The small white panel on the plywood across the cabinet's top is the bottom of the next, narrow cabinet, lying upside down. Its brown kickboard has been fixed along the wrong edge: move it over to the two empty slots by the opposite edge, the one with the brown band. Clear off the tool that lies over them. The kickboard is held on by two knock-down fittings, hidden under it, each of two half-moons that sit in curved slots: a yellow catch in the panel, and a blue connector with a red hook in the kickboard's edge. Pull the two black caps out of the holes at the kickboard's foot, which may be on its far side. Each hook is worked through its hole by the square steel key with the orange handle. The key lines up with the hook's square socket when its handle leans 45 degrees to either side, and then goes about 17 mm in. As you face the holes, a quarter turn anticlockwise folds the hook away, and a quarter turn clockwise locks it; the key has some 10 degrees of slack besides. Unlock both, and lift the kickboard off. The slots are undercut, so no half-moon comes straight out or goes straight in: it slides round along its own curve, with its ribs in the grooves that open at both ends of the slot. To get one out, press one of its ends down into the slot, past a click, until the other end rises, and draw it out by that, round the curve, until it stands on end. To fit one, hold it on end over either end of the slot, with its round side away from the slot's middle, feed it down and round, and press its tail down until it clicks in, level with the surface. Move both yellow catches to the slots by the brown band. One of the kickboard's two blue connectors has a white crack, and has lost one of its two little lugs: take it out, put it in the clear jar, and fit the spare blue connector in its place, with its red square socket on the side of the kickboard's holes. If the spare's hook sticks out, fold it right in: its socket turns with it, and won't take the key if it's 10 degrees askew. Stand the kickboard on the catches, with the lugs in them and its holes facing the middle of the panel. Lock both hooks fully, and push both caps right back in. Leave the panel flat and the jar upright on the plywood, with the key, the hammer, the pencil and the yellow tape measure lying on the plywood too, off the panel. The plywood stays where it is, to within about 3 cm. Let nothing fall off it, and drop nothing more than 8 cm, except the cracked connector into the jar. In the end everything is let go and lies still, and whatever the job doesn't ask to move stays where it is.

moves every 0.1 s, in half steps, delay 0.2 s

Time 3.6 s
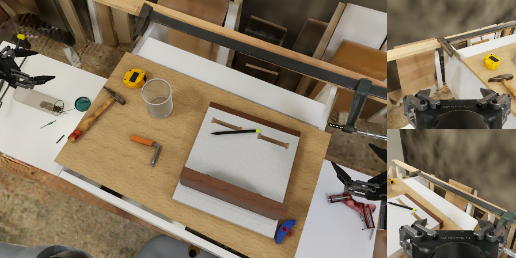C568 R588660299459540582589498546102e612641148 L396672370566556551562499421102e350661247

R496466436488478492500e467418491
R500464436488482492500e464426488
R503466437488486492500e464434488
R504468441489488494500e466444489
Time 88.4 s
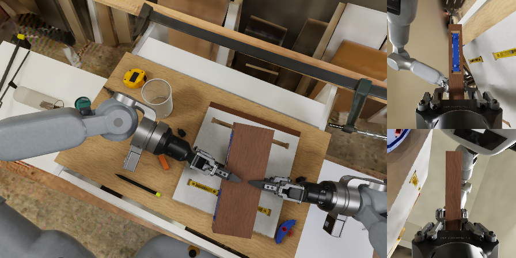C568 R528662282402485514507410457028e615623196 L524661282588528461491589544050e374619282

L499502498498500501460
L499500498500502500473
L499500498500502500473
L499500498500500500473
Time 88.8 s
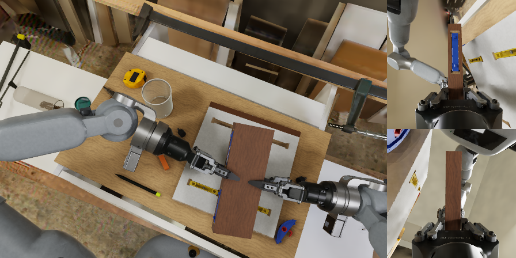C568 R528662282402485514507410457028e615623196 L524661282588527461492590544028e373619282

hold
hold
hold
hold
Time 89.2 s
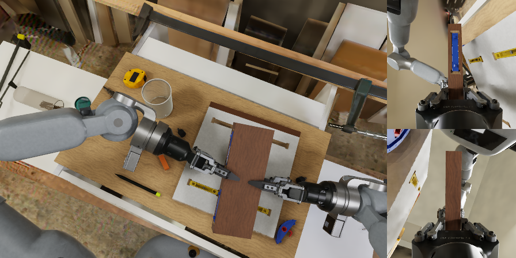C568 R528662282402485514508410457028e615623196 L524661282588527461492590544028e373619282

R500500500500500500517
R500500500500500500517
R500500500500500500515
R500504500499500498505 L502494504
R500504500 L502494504
R500506500 L502494504
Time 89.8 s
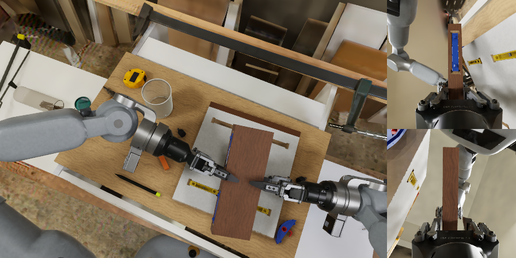C568 R528661282402484514508410457043e615623196 L524662281587528460491589544028e373619282

R500504500 L502496504
R529508496 L501496502
R559512491
R551508497
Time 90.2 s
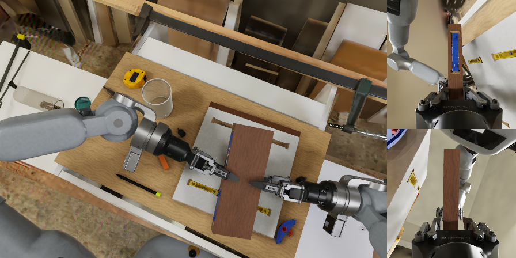C568 R530662281402485513508410457044e616623195 L524662282588527461491590544028e373619282

R551504497506504493500e511524462 L502500504493490508490
R561500490509504485500e511522447 L501502506485480515490e503454468
R554492498508506490500 L498506501490486513490e507456471
R539484500512506484500 L498510501489486516490
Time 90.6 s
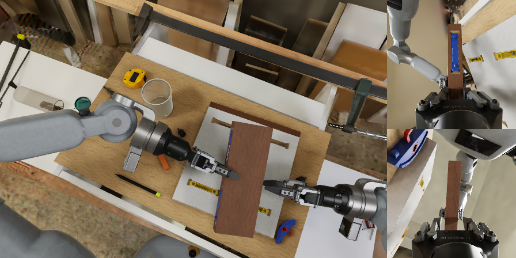C568 R541664279402490514502411455044e617626190 L525661283589529466485592537028e374616279

R540482495516508473500 L499508507483478521490
R549476496521510469500 L498508505484476523490
R546476495523510468500 L497510503484476523490
R546476495521510469500 L498510505484476523490
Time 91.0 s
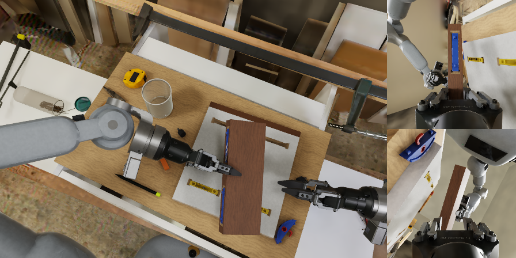C568 R549662278402505519485417446044e617626179 L525661284590537475469592524028e376605271

R545474493521510469500 L496508506483476521490e521452458
R543476494521510469500 L497510508481476522490e521458460
R543476494521508469500e483484453 L497508508482476523490
R543476494521508469500e480478456 L499506507484476523490
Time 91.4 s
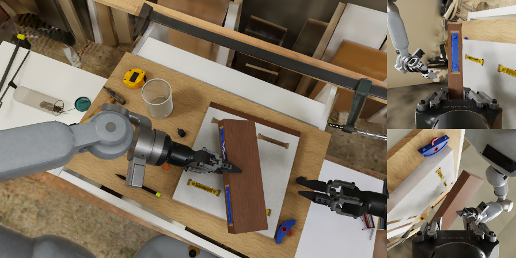C568 R558658277407525528463432437044e615625168 L525662286587547485453588503028e381594262

R543478494520508467500 L498504510486476522490e532460459
R543476494521510469500 L498504510484476523490e533464466
R542476492521510469500 L500500509483476521490
R540476491521508469500e478488455 L500500511485476520490
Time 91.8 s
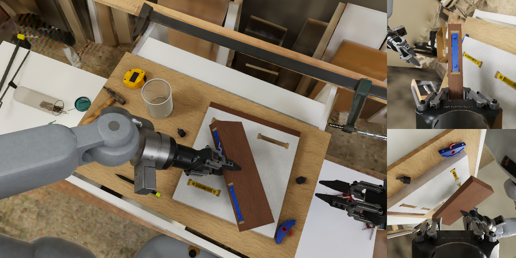C568 R568655276417541538445452431044e611623159 L525663287580559493441578481028e388585254

R539476494521508469500e473478459 L499502512486476522490
R542482492520508467500 L499502512484476523490
R542478490520508467500 L499498513483476521490
R541476493521508469500e478500460 L501498513483476521490
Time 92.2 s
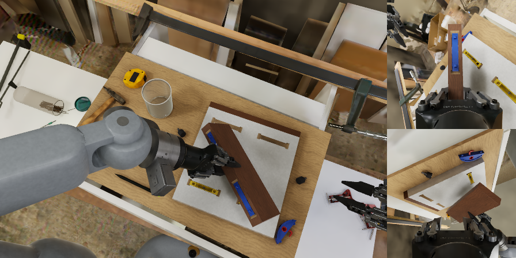C568 R577652275431553549433477430044e608623150 L525664289571570499435565460028e397579248

R539476494521508469500e473494459 L501500513483474521490
R524490494511506480500 L500500511483476521490
R503494497 L499500512483476521490
L501498513483476521490
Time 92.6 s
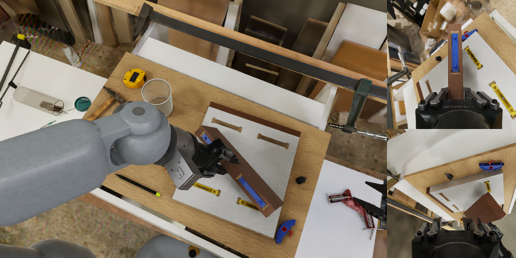C568 R584648274445558560427500432044e604624143 L525665291560580500436548440028e407574245

Re489478500 L501498513483476521490
Re487474499 L501498513483476521490e539494529
L501498513483476521490e534500537
L504498509482476519490
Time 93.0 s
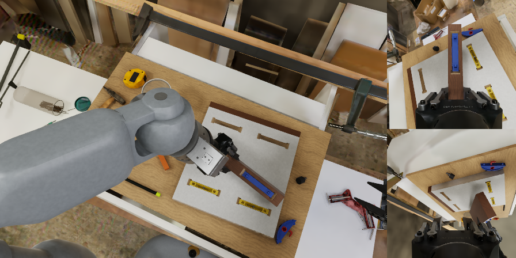C568 R584648274445558560427500432044e603623142 L525666293546589500443530424028e418571245

L503498512482476519490
L501502513480474520490e545502537
L502504514481474522490e543506542
Re491482500 L503510507487482515490
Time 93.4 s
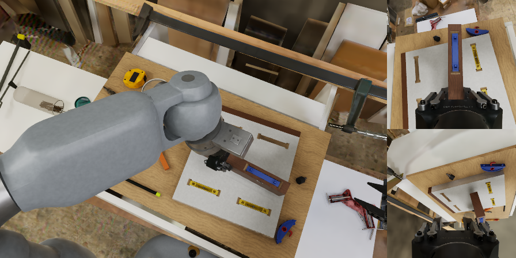C568 R584648274445558560427500432044e603621142 L525666295534594494456511411028e426570250

Re491482500 L504514505493490508490
L498518505494494507490
L497518503494494507490
L496510502497496503490
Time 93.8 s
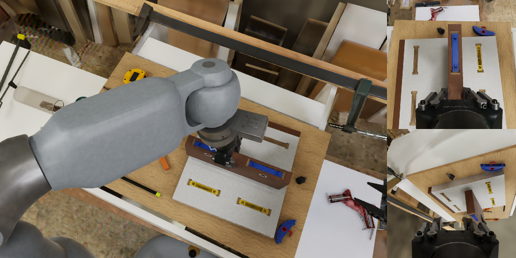C568 R584648274445558559427500432044e602619142 L526669296527596490464501407028e432571255

L496510502
L496514502
L496516500e496504515
L496512500e496504515
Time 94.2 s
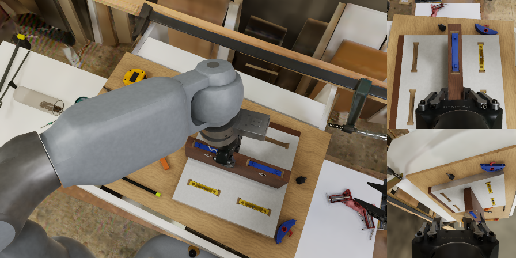C568 R584648274445558560427500432044e602619142 L526671296526596490466500406028e433571256

L496508500
L496508500
L496508500
L496508500
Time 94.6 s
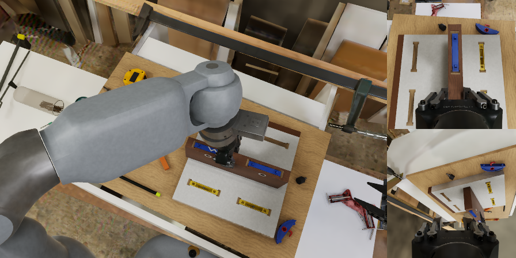C568 R584648274445558560427500432044e601620141 L526672296527596490466500406028e433572258

L496506500
L496506500
L496508500
L496508500
L496506500
L496506500
L496508500
L496508500
L496506500
R491470500507508510460 L496506500499500503520
R484440498513518518460 L496508500499500503521
R485450496511512515467 L496506500499500503519
R480450496513514514488e470498463 L488470503498500501506
R479438498514522522500e455488452 L481436506
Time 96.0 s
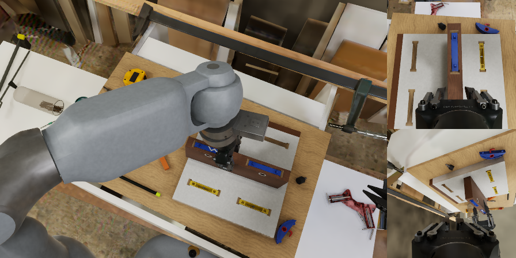C568 R582640274445550567422497438000e599623137 L526673296526596490466499406047e432572257

R478434495514524522500 L469422523502496495500
R478440495512524523500 L455428531501494493500
R478452495511522519500e441480456 L442454537499490492500
R482462493507518516500e434466461 L442474537498490490500
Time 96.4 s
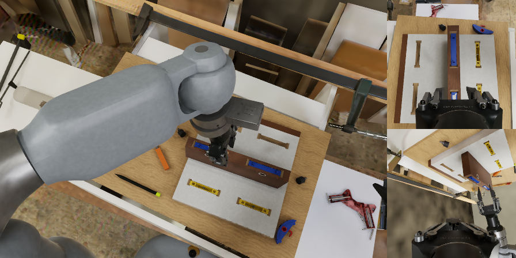C568 R578626274451533581413488452000e592622128 L518660299527596489467499406047e426572255

R487472495504518514500 L437486535498490490500
R486474498505518515500 L439488534498490490500e455504478
R483474497505518515500 L439486534498488490500e462504473
R483478497505518515500e443478475 L437486535496488491500
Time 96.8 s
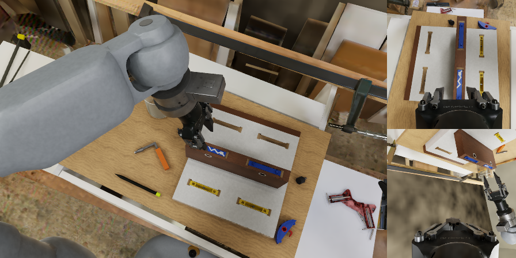C568 R575618274459523588409480463000e581619121 L507656307535593491473500404047e414573254

R483480497502518514500e437474478 L437486535498490490500
R485488496500518515500 L438486537498490490500e462510484
R483488497500518515500 L439484534498490490500e468508482
R483494497498518516500 L438484537498488490500
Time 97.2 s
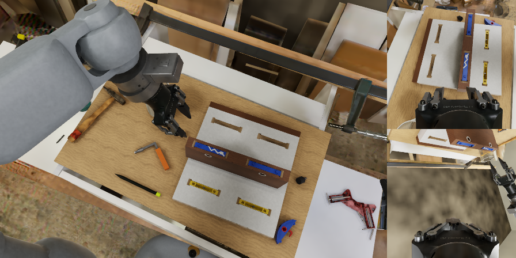C568 R573612274469516594408469475000e570616117 L494653314542591492480500402047e406575251

R484498498498516514500 L438482539498488490500
R484498498498516514500 L438482539498488490500
R484500498496518515500 L438482539498488490500
R483502497494518516500 L438482537498490490500
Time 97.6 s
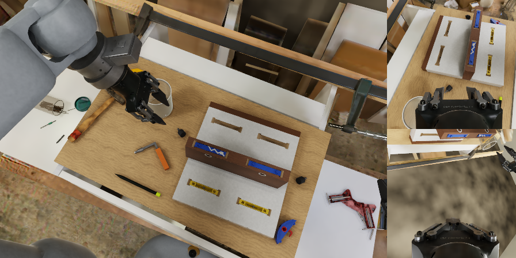C568 R571611273479513597411457487000e559613114 L482651321548588494488499401047e398578249

R483504497493516514500 L438482539500490489500
R481504497492520517500 L462488523499492494500
R479504498489524520500 L486494508
R479506498486524522500
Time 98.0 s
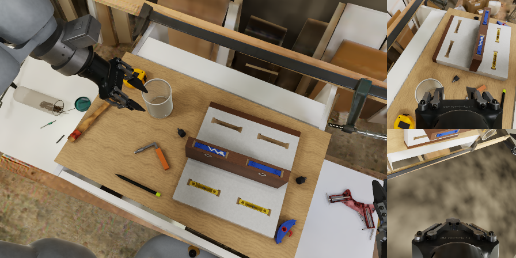C568 R568610273491515598417444501000e545609113 L470648328554584496495499400047e392581249

R481504497486524522500
R482502499483524521500
R482502499482524519500e454488514
R484498498482522519500e481490511
